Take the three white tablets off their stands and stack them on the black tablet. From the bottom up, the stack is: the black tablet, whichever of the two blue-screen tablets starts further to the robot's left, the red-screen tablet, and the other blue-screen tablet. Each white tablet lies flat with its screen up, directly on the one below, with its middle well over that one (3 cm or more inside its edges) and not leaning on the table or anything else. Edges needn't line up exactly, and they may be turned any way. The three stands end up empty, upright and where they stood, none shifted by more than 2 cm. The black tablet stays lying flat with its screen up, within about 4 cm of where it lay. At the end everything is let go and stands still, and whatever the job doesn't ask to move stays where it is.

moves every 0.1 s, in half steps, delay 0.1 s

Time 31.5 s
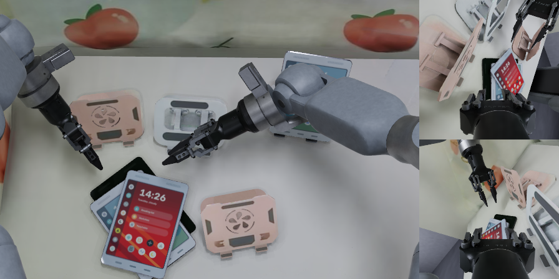C573 R482788334415543470516576563054e593701304 L445796330544574449544432441039e418677308

R558476532526500498500
R560478532528500496500
R560476534528500496500
R560474532526500496500
R558476532528498496500e548476473
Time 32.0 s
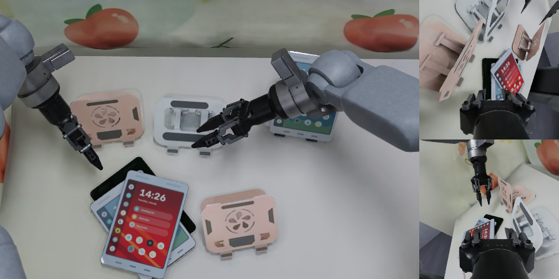C573 R497783342416551481518559579054e605691300 L445796330544574449544432441039e418677308

R558474532528498496500e548478471
R554468534526500496500
R556466534524498494500
R556468532524498494500
R558470532522498495500
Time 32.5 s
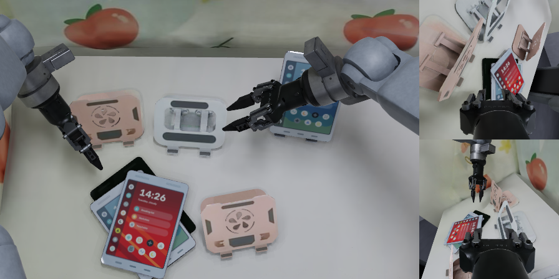C573 R512776350419558492519538590054e615685294 L445796330544574449544432441039e418677308

R558472532520498495500
R556470534520498495500e528490474
R558472532516498495500e526494476
R554470534514498497500
R557472538514498495500
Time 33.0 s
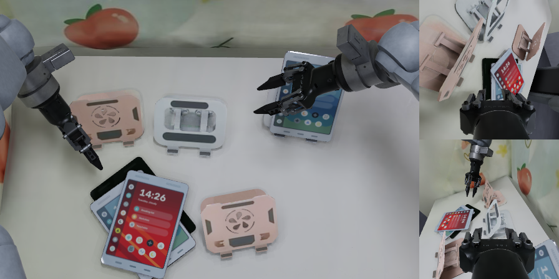C573 R527771357422563499518524596054e621680289 L445796330544574449544432441039e418677308

R561472540512498493500
R563476540510498493500
R563478540508500493500
R563480540504500494500
R561482540502500494500
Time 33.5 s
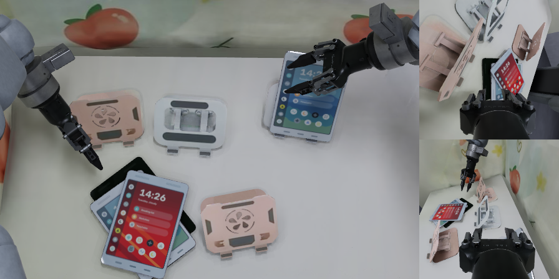C573 R542765366426567501517517597054e621677288 L445796330544574449544432441039e418677308

R538490530e496508504
R532494526500500496500e492510507
R532494522498500496500
R536494528500500494500
R521494519
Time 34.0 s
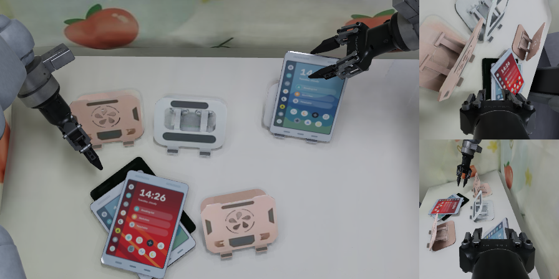C573 R551763372429570500517518597054e619678291 L445796330544574449544432441039e418677308

R517500517496500496500
R517506513494500496500
R515508515496500496500
R515506511496500496500
R513504509496500496500
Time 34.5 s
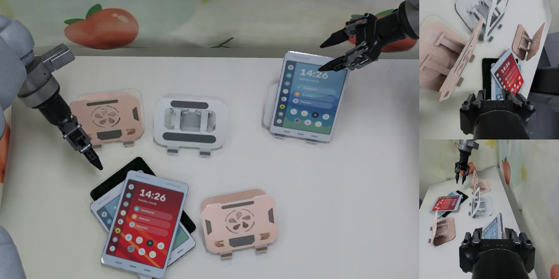C573 R555764375431572496517521596054e615679294 L445796330544574449544432441039e418677308

R513506509496502496500
R513506509496502498500
R509506507496500498500
R504504506
hold
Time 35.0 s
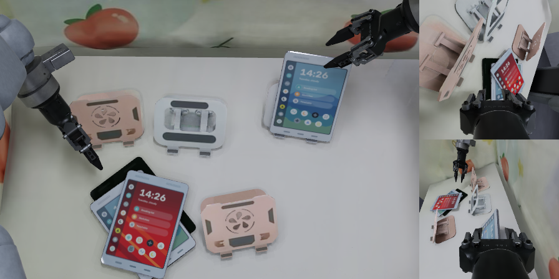C573 R558765376432573494518524595054e611681297 L445796330544574449544432441039e418677308

hold
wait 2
R492522495
R485542491
R481548487
R483542489
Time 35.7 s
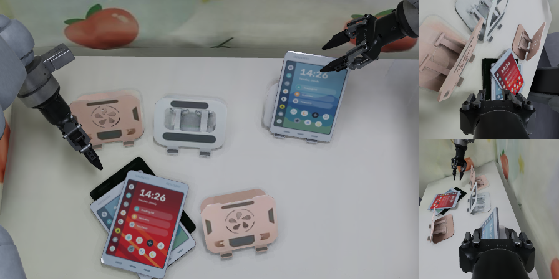C573 R556771375432573494518524595054e611683297 L445796330544574449544432441039e418677308

R485530493
R490522495
R491506493
R495496486
R497482478494500502500
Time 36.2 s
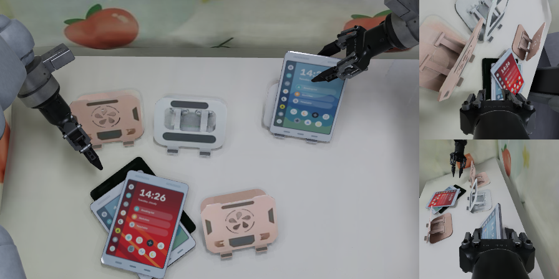C573 R553776373432573494518524595054e611684297 L445796330544574449544432441039e418677308

R498474474490500503500
R494468470484500503500
R494464466482500503500
R497478482490500501500
R500490496
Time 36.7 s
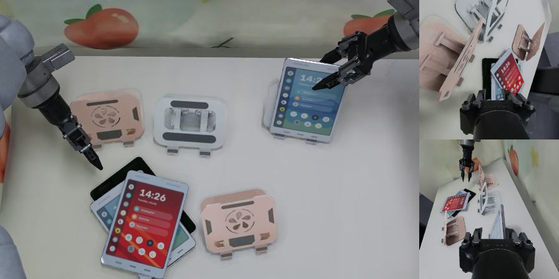C573 R552769366431571485517535592054e613682296 L445796330544574449544432441039e418677308

hold
hold
R500496502500502500460
R500496502500502500460
R500496502500500502460
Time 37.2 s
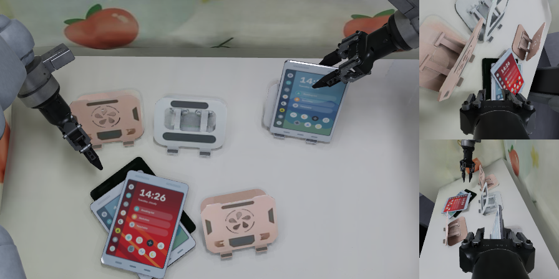C573 R552769366431571486517536592025e613681296 L445796330544574449544432441039e418677308

R500496502500500502476
R500498502500500500489
R498498500500500500494
R496482498500500502494
R496464494498502504494
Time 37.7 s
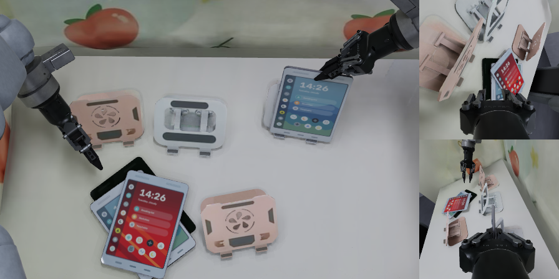C573 R552768366431570485517536592007e613682295 L445796330544574449544432441039e418677308

R471464486493504513494
R447474480489506523494
R430490473488506525494
R432500472487506521494
R432500476487504519494
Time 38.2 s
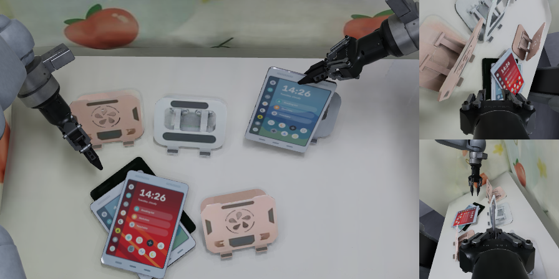C573 R540764361420557483515547587007e615684294 L445796330544574449544432441039e418677308

R430502477487502519494
R428504477487502519494
R426506477487502519494
R428506477487502517494
R428508477485502515494
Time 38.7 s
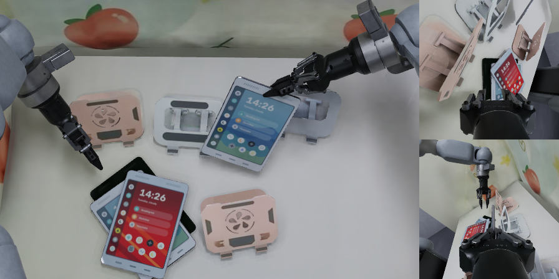C573 R523765355412542480509558581007e612692295 L445796330544574449544432441039e418677308

R428508477485500515494
R428510475485500515494
R432510474483500513494
R434512474483500511494
R434512472483500511494e476546502
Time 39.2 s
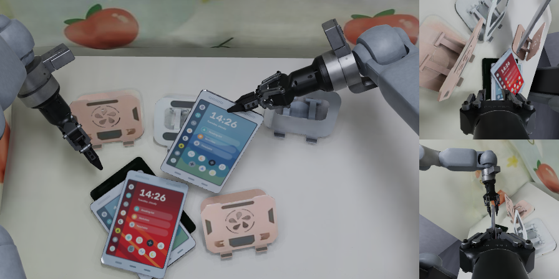C573 R506769348407529475502570571007e606701298 L445796330544574449544432441039e418677308

R436514470483498509494e476546500
R438514468482498505494
R438514466484498503494
R439514462484496503494
R441518458482496501494
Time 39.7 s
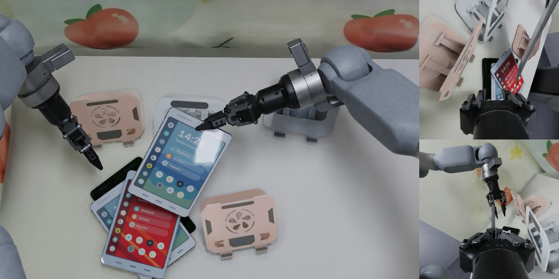C573 R492774340407521469499580560007e599709299 L445796330544574449544432441039e418677308

R443520458482496495494
R447522453484494493494
R449522451484492493494
R453524451483492491494
R470514470490494495494
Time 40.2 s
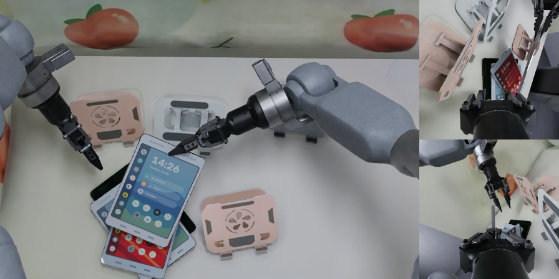C573 R479781329410523462503588547007e593713300 L445796330544574449544432441039e418677308

R476512476492494495494
R476516476491496491494e475490514
R474516474491496491494e475486516
R482510477494494494494
R487510487494496494494
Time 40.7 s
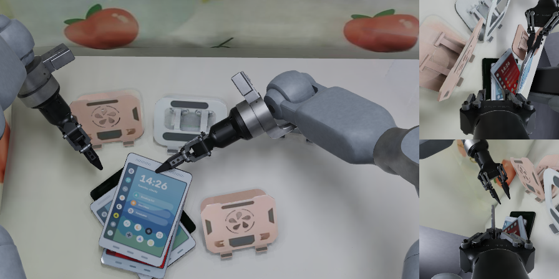C573 R474786323414526457507591541007e587712303 L445796330544574449544432441039e418677308

R491510493496496494494
R491510493496496496494e477488512
R491508493496498496494e475486514
R493510492498496494494
R494508494498496494494
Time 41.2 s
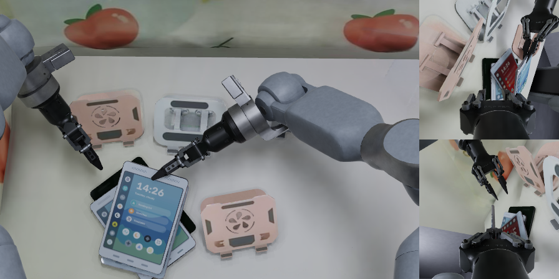C573 R472789321416528453510592538007e582711305 L445796330544574449544432441039e418677308

R494510494496498494494
R498506498
Re492494505
Re492494505
hold
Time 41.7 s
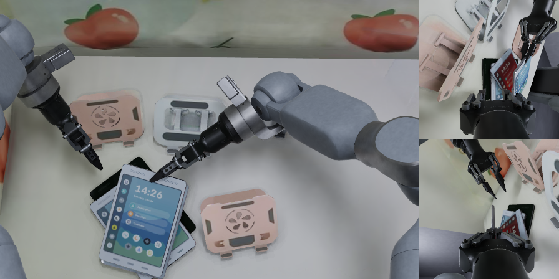C573 R472790320417529452512593536007e580711306 L445796330544574449544432441039e418677308

hold
hold
R500520502512498497540
R500540504524498494540
R500546504526500492540
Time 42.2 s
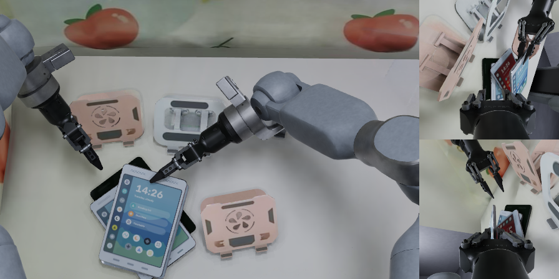C573 R472794321418536454514589544034e580710306 L445796330544574449544432441039e418677308

R502542504526500492521
R510522527514500497508
R513502545
R515470545
R514440527
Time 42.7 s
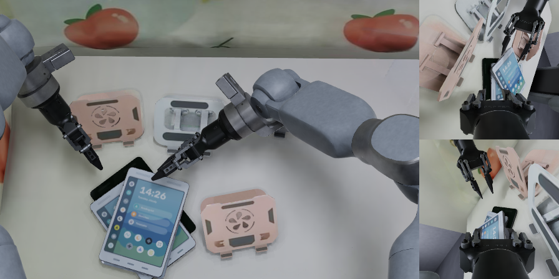C573 R474798327420542458516583553054e580708307 L445796330544574449544432441039e418677308

R513418519
R511416519
R507450510
R502482504
hold
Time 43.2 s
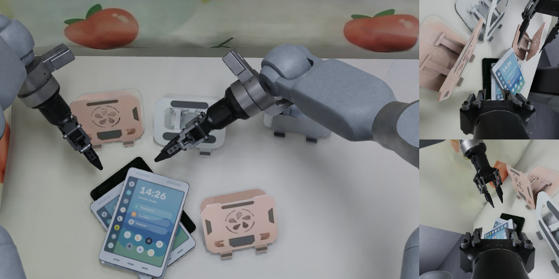C573 R476783331420543458516583554054e585699308 L445796330544574449544432441039e418677308

hold
hold
hold
hold
hold
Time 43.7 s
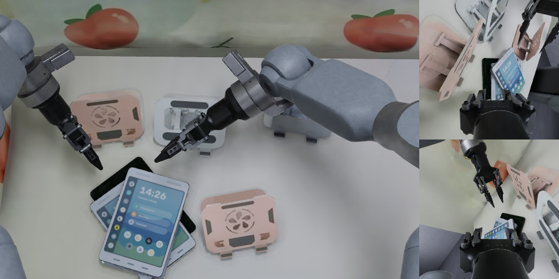C573 R476783331419542459516583554054e585699308 L445796330544574449544432441039e418677308

hold
hold
hold
hold
hold
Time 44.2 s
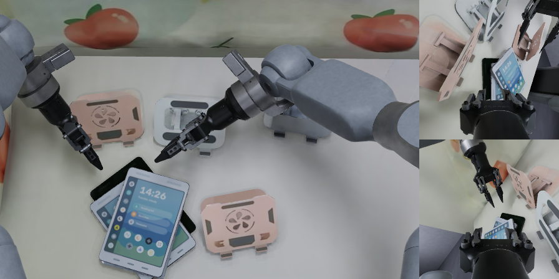C573 R476783331419542459516583553054e585699308 L445796330544574449544432441039e418677308

hold
hold
